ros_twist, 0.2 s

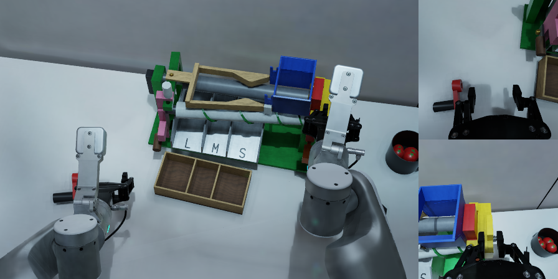R 664 -135 179, 87 -8 -50, -5 -100 6, 17. L 537 235 65, 73 12 -67, 18 -98 2, 55. Camera 103 -15 1043, 48 8 -87, 15 -99 0

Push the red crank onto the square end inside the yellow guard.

right_twist: {linear: {x: -0.057, y: 0.002, z: 0.034}, angular: {x: 0.00, y: 0.00, z: 0.00}}
right_gripper: {position: 0.017}
left_twist: {linear: {x: -0.103, y: 0.110, z: -0.017}, angular: {x: 0.03, y: -0.04, z: 0.14}}
left_gripper: {position: 0.056}
